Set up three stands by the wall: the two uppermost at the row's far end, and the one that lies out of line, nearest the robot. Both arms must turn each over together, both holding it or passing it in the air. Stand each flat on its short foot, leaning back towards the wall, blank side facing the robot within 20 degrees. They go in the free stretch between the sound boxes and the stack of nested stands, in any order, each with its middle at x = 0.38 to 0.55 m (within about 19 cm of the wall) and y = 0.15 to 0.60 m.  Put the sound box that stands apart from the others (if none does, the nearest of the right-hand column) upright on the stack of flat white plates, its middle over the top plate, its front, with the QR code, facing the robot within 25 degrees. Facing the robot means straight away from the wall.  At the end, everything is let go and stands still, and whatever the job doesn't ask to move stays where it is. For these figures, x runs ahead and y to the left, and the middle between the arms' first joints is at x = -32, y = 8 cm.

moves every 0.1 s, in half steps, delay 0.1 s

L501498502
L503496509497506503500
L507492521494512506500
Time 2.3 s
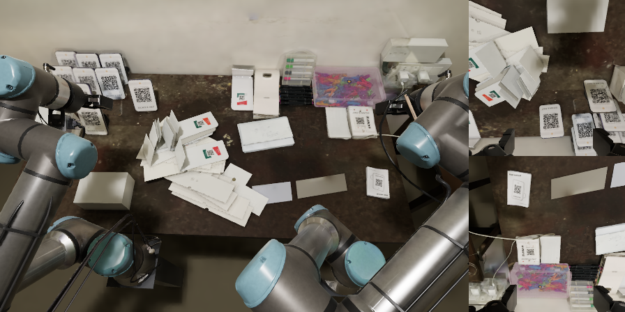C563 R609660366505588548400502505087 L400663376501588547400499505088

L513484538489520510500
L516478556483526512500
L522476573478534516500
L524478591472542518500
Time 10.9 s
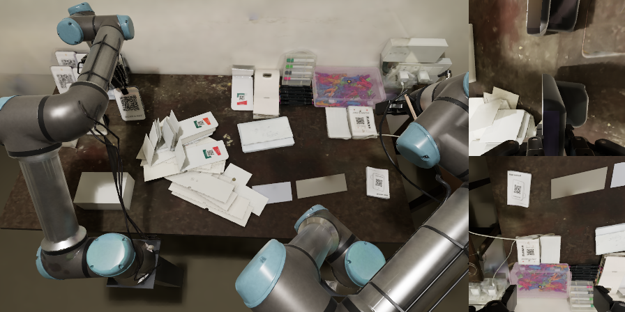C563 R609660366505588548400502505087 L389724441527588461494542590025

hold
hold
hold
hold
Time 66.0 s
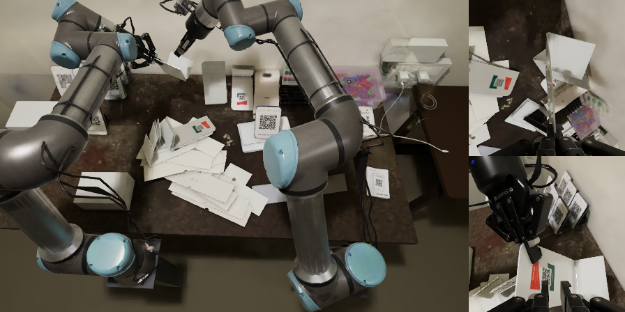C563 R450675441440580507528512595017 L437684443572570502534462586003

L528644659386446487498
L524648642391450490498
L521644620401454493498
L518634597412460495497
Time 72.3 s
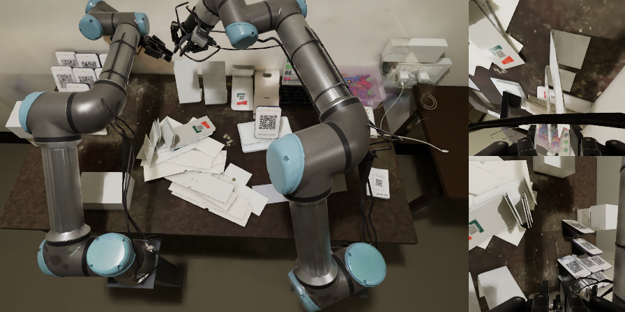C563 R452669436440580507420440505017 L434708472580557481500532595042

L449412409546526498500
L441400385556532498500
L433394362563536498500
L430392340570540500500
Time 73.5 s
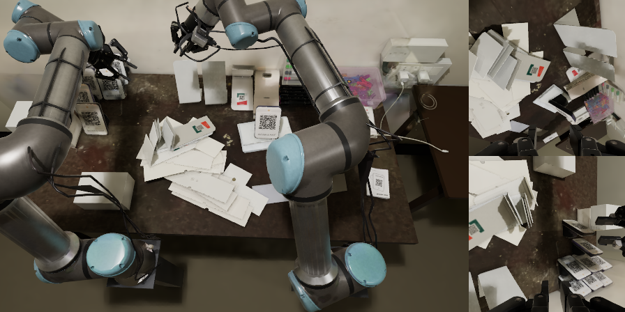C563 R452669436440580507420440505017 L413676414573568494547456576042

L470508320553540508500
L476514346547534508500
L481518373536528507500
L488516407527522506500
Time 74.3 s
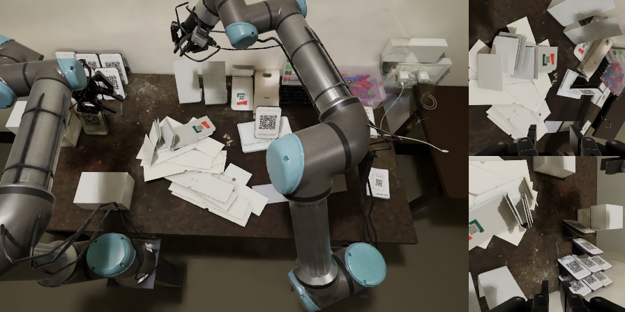C563 R452669436440580507420440505017 L409677387569572500563440549042

L500506494
L501506496
L501504496
L499504498
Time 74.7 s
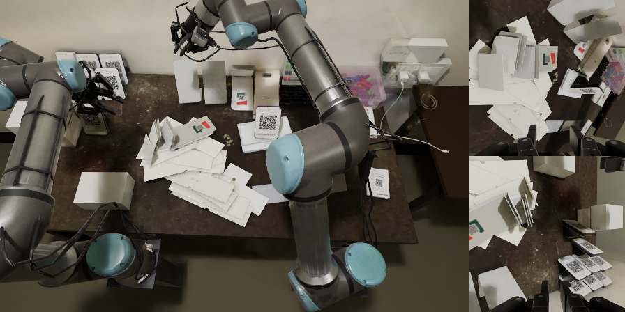C563 R452669436440580507420440505017 L409678386569572500563439548042

hold
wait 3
R494518496499496496500
R479564482497484491500
R458632461494466481500
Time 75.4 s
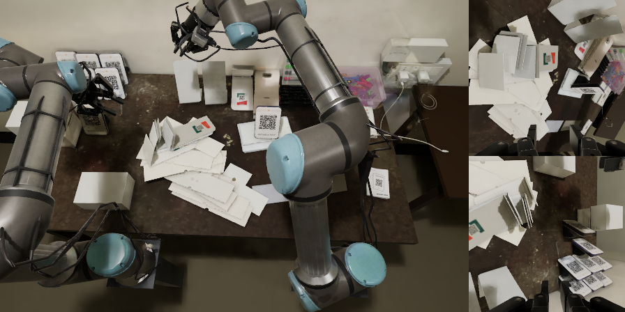C563 R452670436441580507420440505017 L409678386569572500563439549042

R436702433491446472500
R422760404488428464500
R436716416490440470500
R439732398486432469500
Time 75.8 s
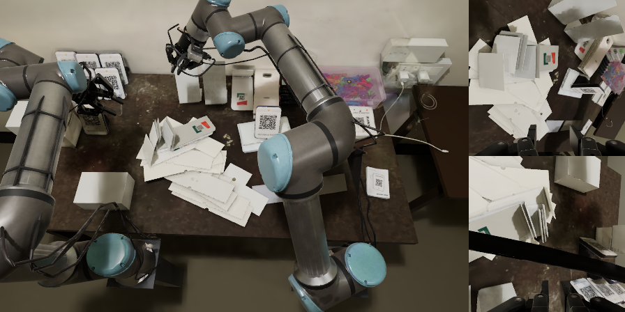C563 R445690429449586494415449491017 L409678386569572500563440549042

R448728387484430472500
R461678408486444477500
R467668406487446481500
R477630423489456485500
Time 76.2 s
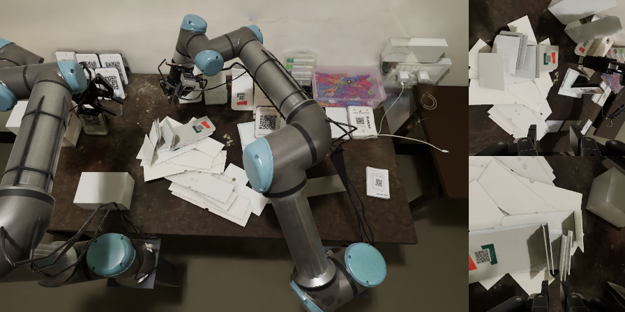C563 R439716417463590477414458471017 L409678386569572500563440549042

R484592446492470490500
R491558465496480493500
R494530481497490497500
R497516491
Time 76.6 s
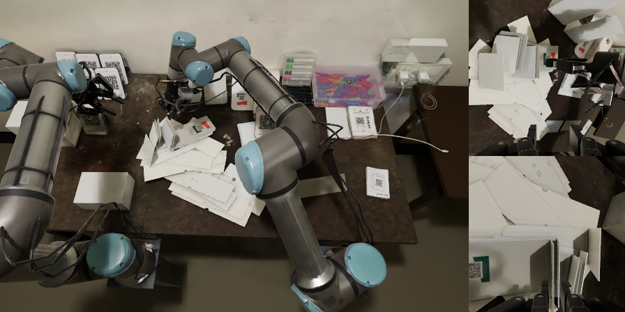C563 R437729410472591468417461460017 L409678386569572500563439549042

R498508494
R499504496
hold
hold
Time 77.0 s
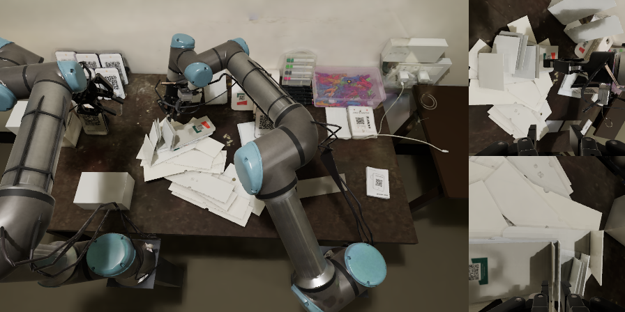C563 R436730409473591468418461459017 L409678386569572500563439549042

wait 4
R497508499
R494516496
R492524494
R491530490
R491530490
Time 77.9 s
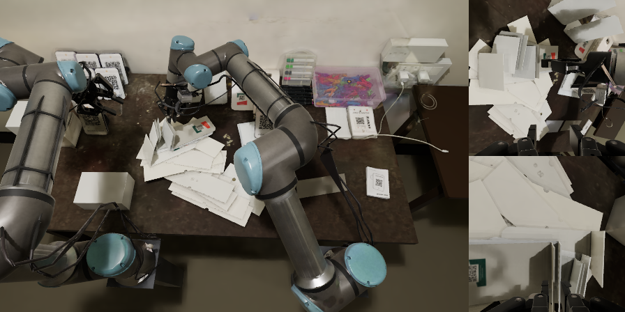C563 R436732408473591468418461459017 L409678386569572500563439549042

R491528490
R491524492
R494520494
R496514495
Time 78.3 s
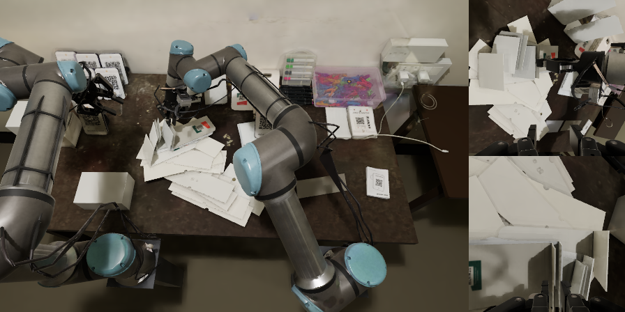C563 R435735407473591468418461459017 L409678386569572500563439549042

R497508497
R497504499500500500483
R498502501500500500483
R498502501500500500483
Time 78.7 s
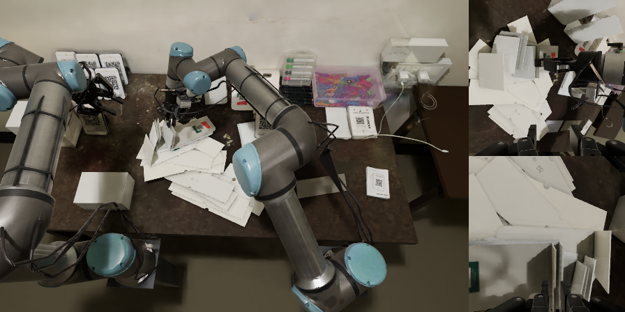C563 R435737407473591468418461459017 L409678386569572500563439549042

hold
R500500500500500500493
hold
hold
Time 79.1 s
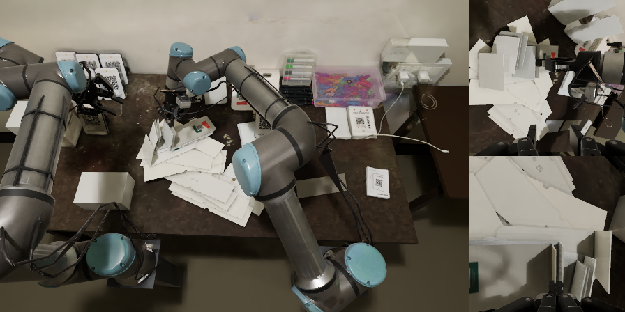C563 R434737407473591468418461459002 L409678386569572500563439549042

hold
R506492504
R511484509
R515476512
R520470516
R522466516497506499498
R524464515495512497498
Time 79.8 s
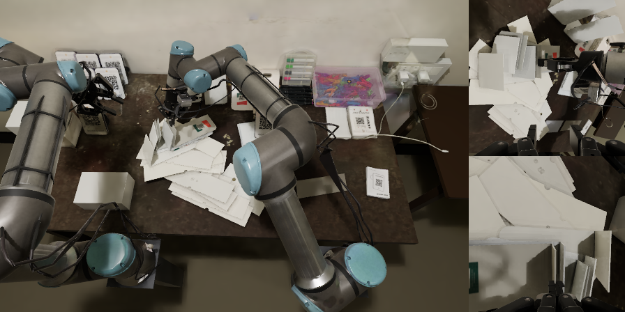C563 R436735408473590467418461460002 L409678386569572500563439549042

R527464510490524495498
R529466505484534490498
R530466503482544489498
R531468498477550487498
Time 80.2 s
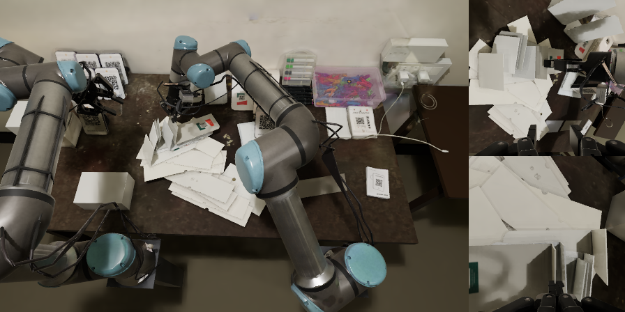C563 R439731409472590466413461470002 L409678386569572500563439549042

R533468498474554485498
R532468496474556485498
R534468495474558485498
R534468495474558485498
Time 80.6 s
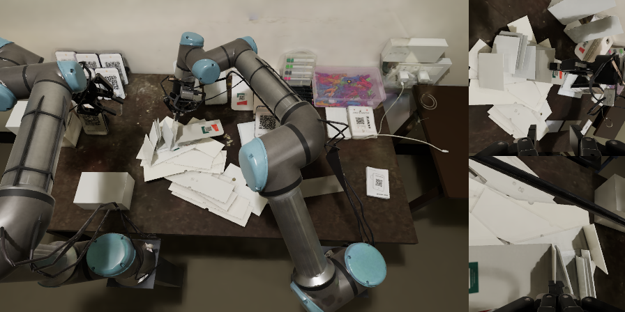C563 R443728409469588463407465494002 L409678386569572500563439549042

R534470495474558485498
R534470495472558486498
R532470496472558486498
R530470496472558486498
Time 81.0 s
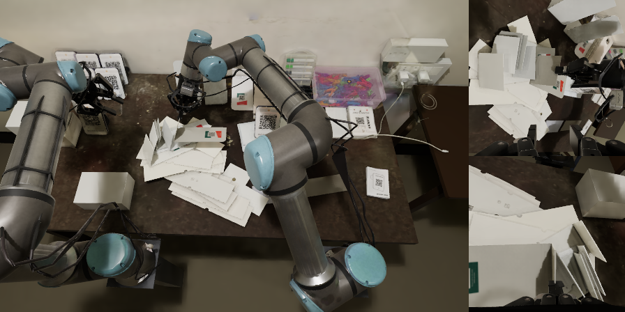C563 R446725408466586462406471517002 L409678386569572500563439549042

R528468497472558484498
R525468498473558484498
R519468500473558484498
R515470501474558485498
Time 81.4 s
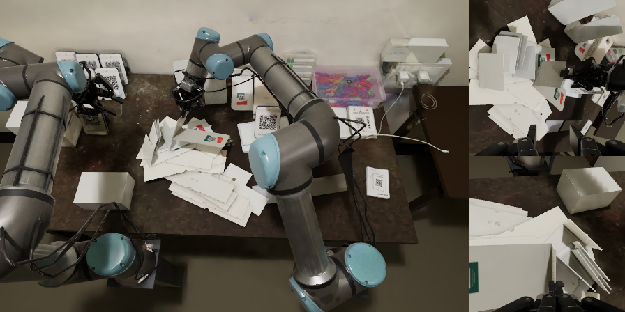C563 R449722408462584460413482545002 L409678386569572500563439549042

R509470503474558485498
R504470507474558485498
R499470509472558486498
R495470510472558486498
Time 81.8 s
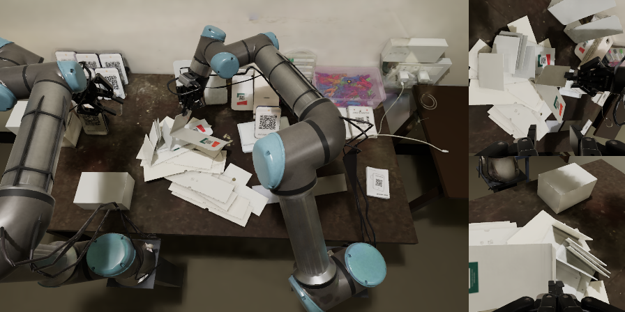C563 R450719408458582461424491564002 L409678386569572500563439549042

R489470512472558486498
R485470513472558486498
R482468515474558485498
R480468515474558485498
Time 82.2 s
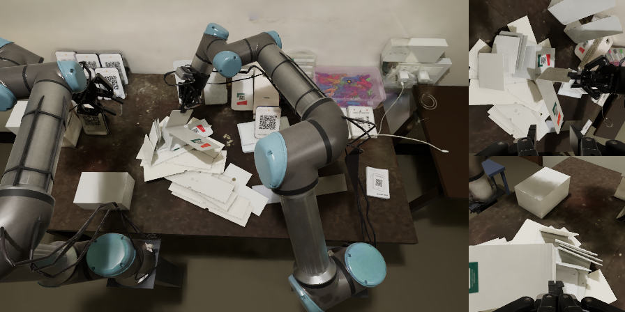C563 R449716409454580462441504581002 L409678386569572500563439549042

R480468515474558485498
R480468515474558485498
R478468516474558485498
R478468516474558485498
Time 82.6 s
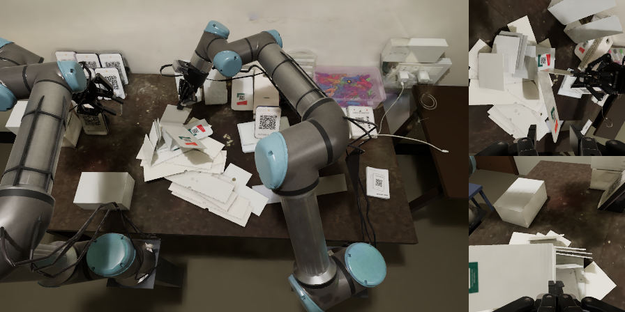C563 R446713411450579466466518592002 L409678386569572500563439549042

R478468516472558486498
R477468514472558486498
R477468514472558486498
R477468514474558485498
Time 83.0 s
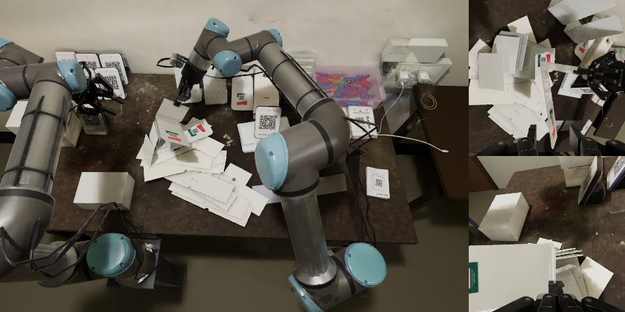C563 R444710413447579469490531595002 L409678386569572500563439549042

R478468516474558485498
R478468516474558485498
R478468516474558485498
R478468516474558485498
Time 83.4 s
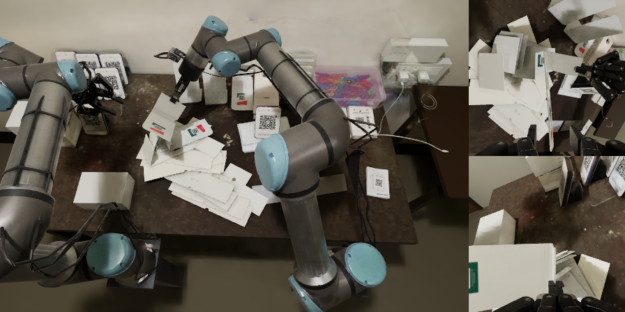C563 R441707415445579473512540591002 L409678386569572500563439549042

R483474512480544490498
R488480508487530492498
R493486504492518496498
R496490501497508497498
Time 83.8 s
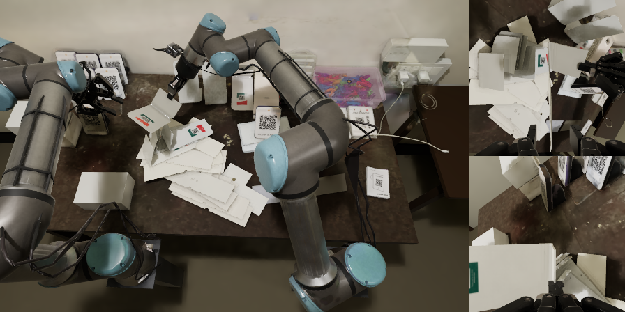C563 R439705416444579476531547583002 L409678386569572500563439549042

R500492500
R500494500
R502496499
hold
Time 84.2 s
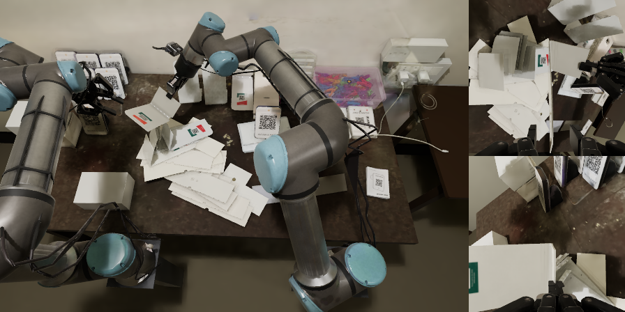C563 R439704417444580477534547581002 L409678386569572500563439549042

hold
hold
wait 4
R492494501
R485488501
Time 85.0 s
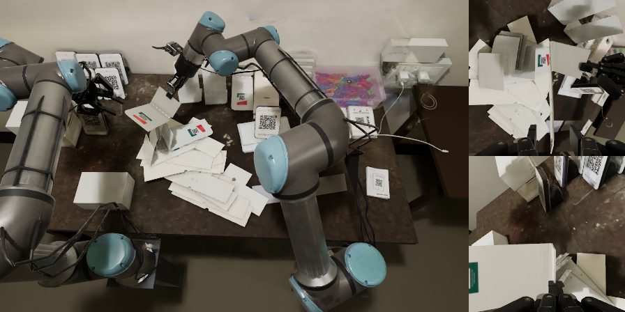C563 R439703416444580477534547582002 L409678386569572500563439549042

R477480501
R470478499498502501498
R468478500
R468476500
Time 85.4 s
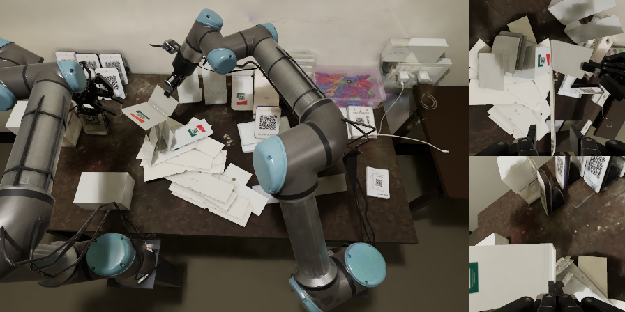C563 R437700417444580477534547582002 L409678386569572500563439549042

R468476500 L500500500500500500485
R470476499 L502500499500500500485
R470476499 L502500499500500500485
R470476499
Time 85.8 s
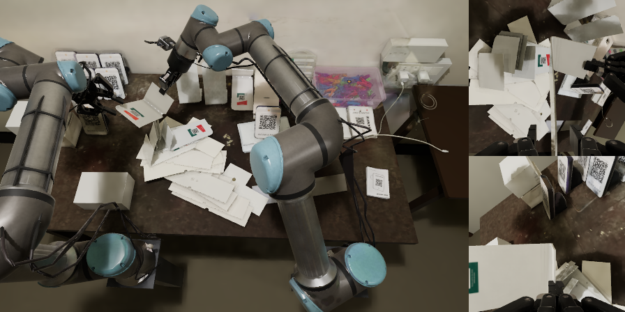C563 R433697417444580477534547581002 L409678386569572500563439549031

R477482499 L500500500500500500495
R484490501 L502500499500500500474
R490496501 L500500500500500500474
R494500500 L500500500500500500474
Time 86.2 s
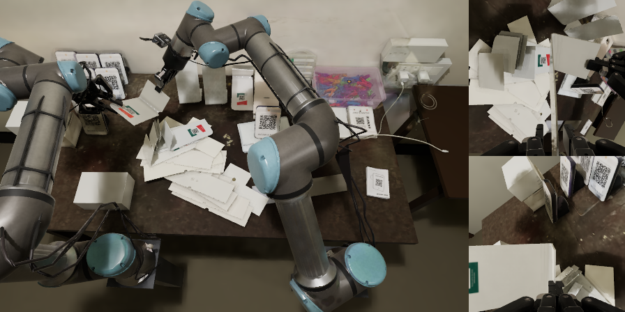C563 R431694417444580477534547581002 L409678386569572500563439549026

R496502499
R496504499 L500500500500500500486
R498504501
R498504501
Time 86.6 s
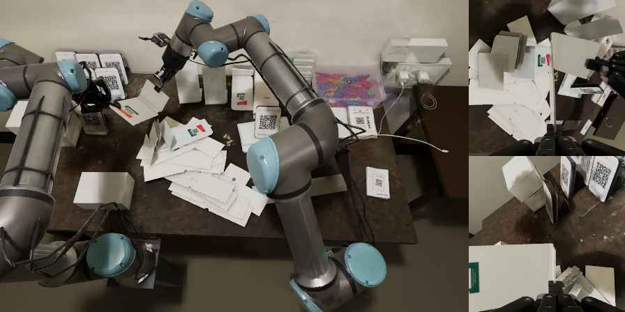C563 R430694417444580477534547581002 L409678386569572500563439549003

hold
R500502500500500500515
R500500500500500500516
R500500500500500500516
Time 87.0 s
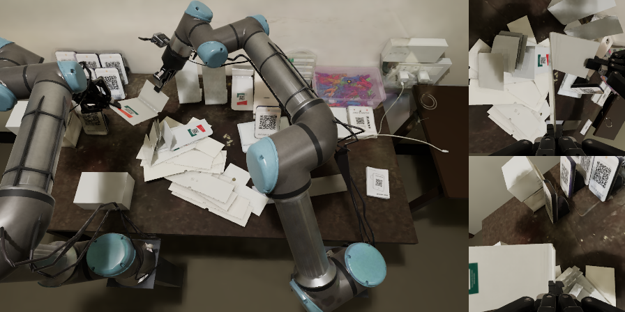C563 R430695417444580477534548581002 L409678386569572500563439549003

R500500500500500500515
R505492503500500500507
R509486503
R512484504
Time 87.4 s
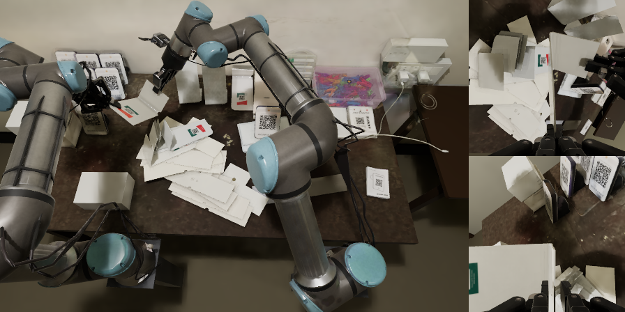C563 R430695416444580477534548581017 L409678386569572500563439549003

R515474506 L500494500
R515466506 L500486500
R513460506 L500480500
R513454506 L498474501
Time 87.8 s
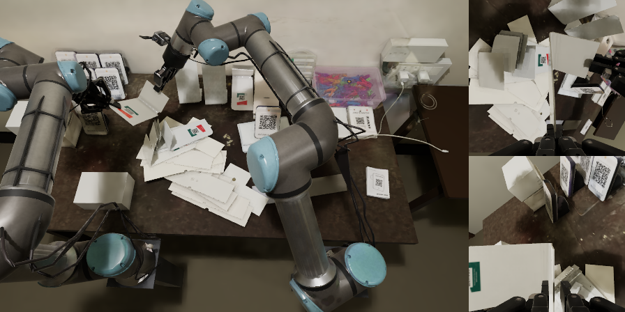C563 R431693417444580476534548581017 L409678386569572499563440549003

R512452504 L499466503
R512452504 L499466503
R509462503 L499472503
R508472504 L499478503
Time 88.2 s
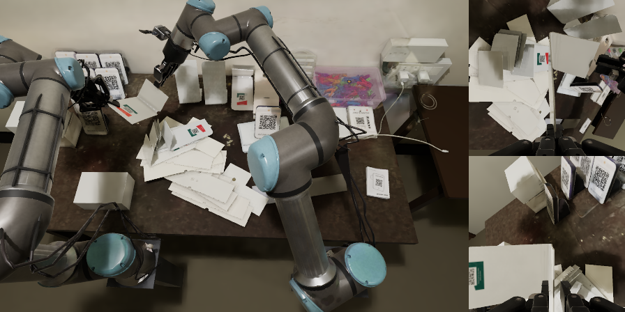C563 R432688417444580477534548581017 L409675386569572499563440549003

R505482503 L499486503
R503490503 L499490503
R503494501 L499492503
R503496501 L499496503
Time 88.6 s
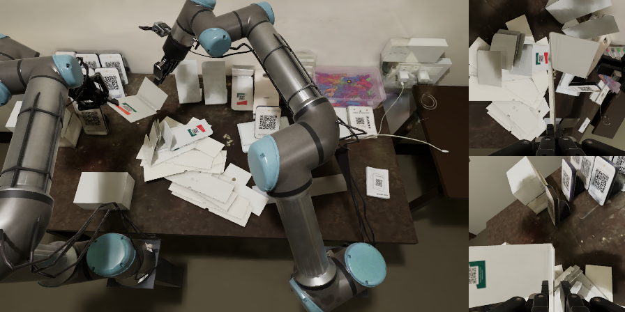C563 R433685418444580477534548581017 L409673386569572499563440549003

hold
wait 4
L500502506498498501497
L500500525491494499497
L500498557482486497497
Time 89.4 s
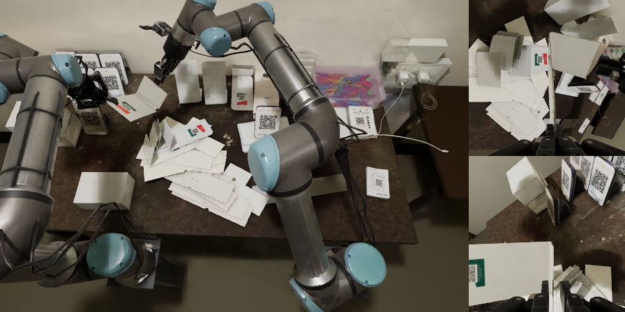C563 R433685418444580477534548581017 L409673386569572500563439549003

L500496595469478496497
L500500633458470493497
L501508668445462493497
L500524698436454492497
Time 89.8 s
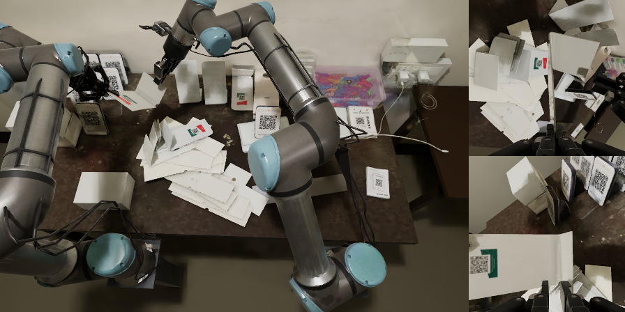C563 R433685418444580477534548581017 L408673396570571498558444560003

L503544720428448492497
L504568735420446493497
L508592740416444494497
L509578685434456497497
